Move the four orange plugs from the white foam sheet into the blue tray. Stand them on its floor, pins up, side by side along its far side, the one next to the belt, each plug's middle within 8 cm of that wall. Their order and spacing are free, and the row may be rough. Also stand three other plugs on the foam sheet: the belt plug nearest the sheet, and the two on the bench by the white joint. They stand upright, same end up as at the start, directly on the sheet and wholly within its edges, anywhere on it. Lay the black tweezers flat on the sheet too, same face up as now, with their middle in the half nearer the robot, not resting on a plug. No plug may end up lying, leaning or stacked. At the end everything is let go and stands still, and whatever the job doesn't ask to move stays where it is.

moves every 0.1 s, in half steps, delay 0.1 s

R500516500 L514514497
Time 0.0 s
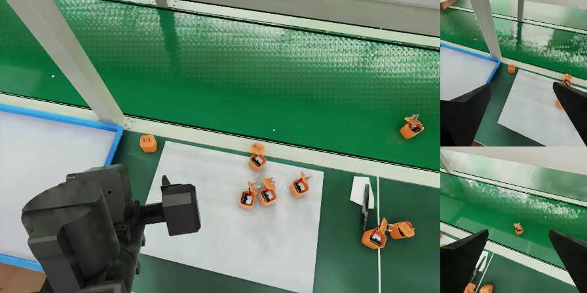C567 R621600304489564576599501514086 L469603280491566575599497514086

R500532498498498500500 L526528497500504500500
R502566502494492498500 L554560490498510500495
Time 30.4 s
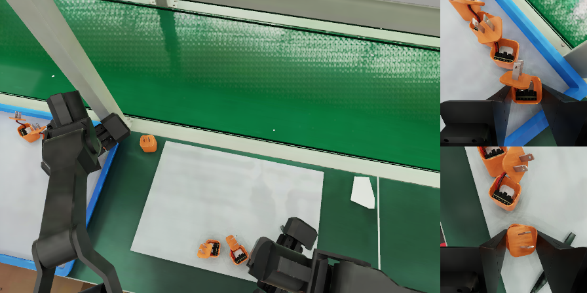C567 R525665256467592520551500586031 L422663320466587537574500568030

hold
hold
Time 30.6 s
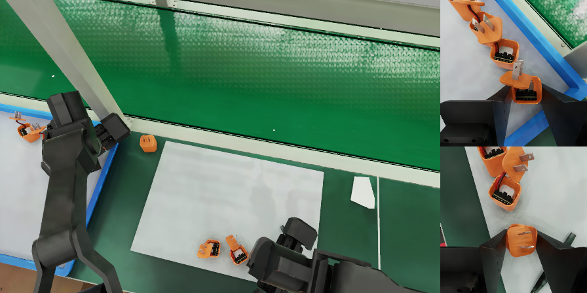C567 R525665256466592520551500586031 L422663320466587537574500568030

R498498500500500500523 L500500500500500498522
R500498500500500500523 L500500500500500498522
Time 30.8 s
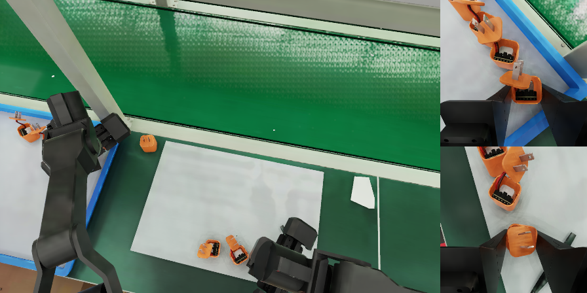C567 R525665256466592520551500586031 L422663320466587537574500568032

R504490496500500500522 L502490496500500500516
R508482494 L508482490
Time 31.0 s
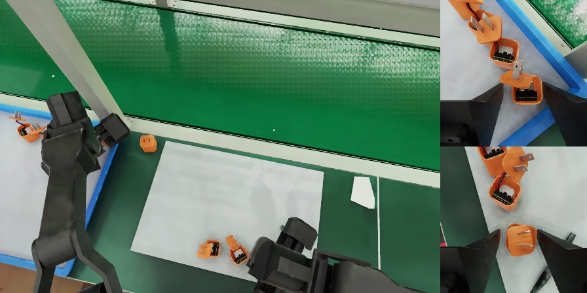C567 R525665256467592520551500586053 L422663320467587537574499568053

R516454491 L519456481
R523434485 L525436473
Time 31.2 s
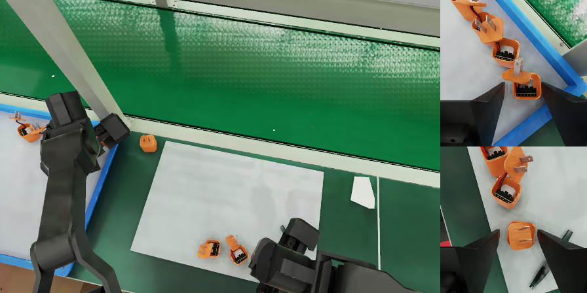C567 R526662255467592520551500586053 L423661318467587537574500568051

R531416483 L532420465
R533412480 L534416460
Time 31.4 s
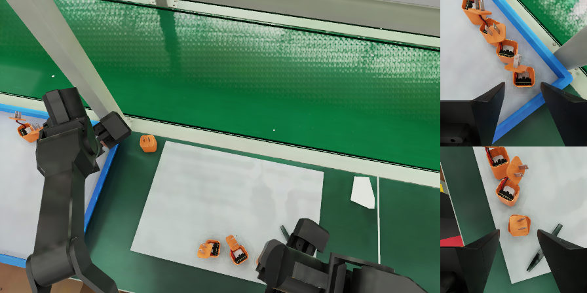C567 R529655253467592519551500586053 L426654316467587537574500567051

R525430487 L527434469
R518454491 L517456479
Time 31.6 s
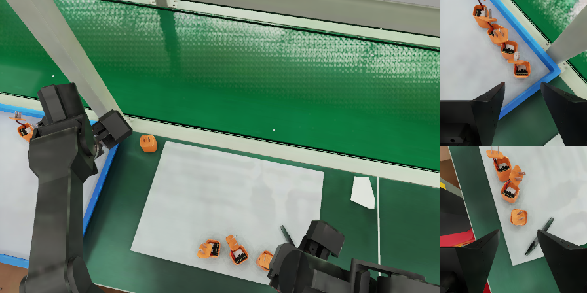C567 R532646251466592519551500586053 L429646312466587537574500567051

R508480496 L508482490
R502492498 L502492496
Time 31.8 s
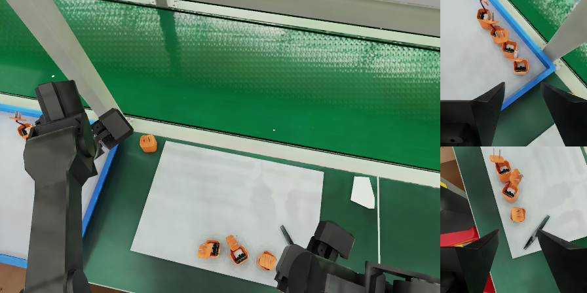C567 R533642251466592519551500586053 L430643311466587537574500567051

hold
hold
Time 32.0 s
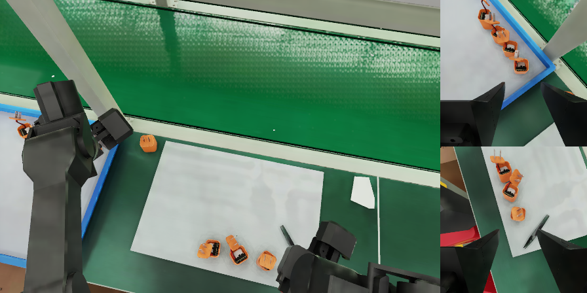C567 R533642250466592519551500586053 L431642310466587537574500567051

hold
hold
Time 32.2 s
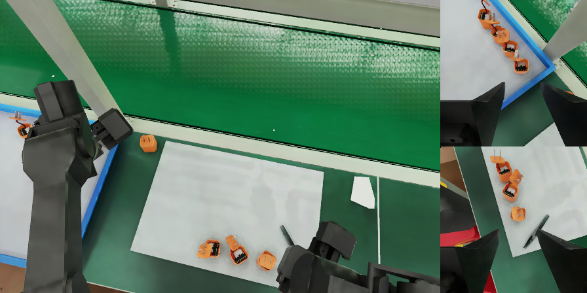C567 R533642250466592519551500586053 L431642310466587537574500567051

hold
hold
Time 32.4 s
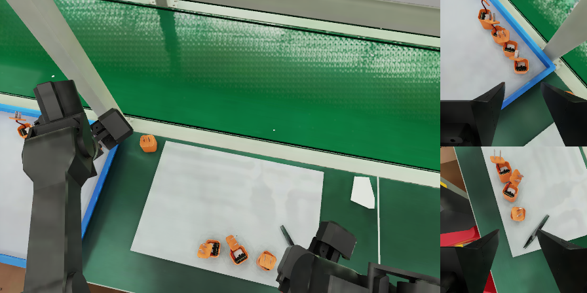C567 R533642250466592519551500586053 L431642310466587537574500567051

hold
hold
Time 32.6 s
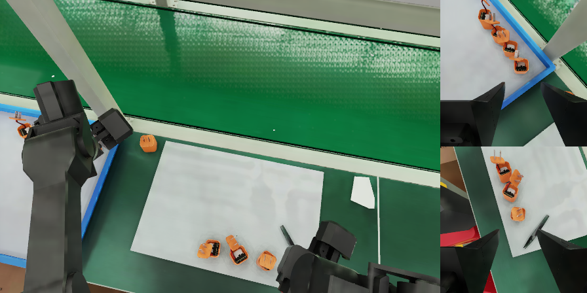C567 R533642250466592519551500586053 L431642310467587537574500567051

hold
hold
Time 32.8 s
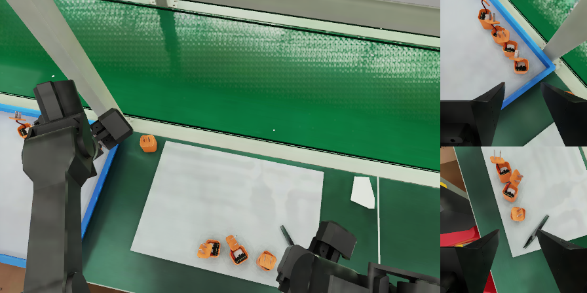C567 R533642250466592520551500586053 L431642310467587537574500567051

hold
hold
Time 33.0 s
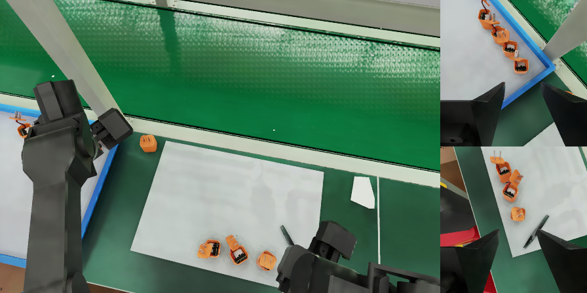C567 R533642250466592520551500586053 L431642310467587537574500567051

done
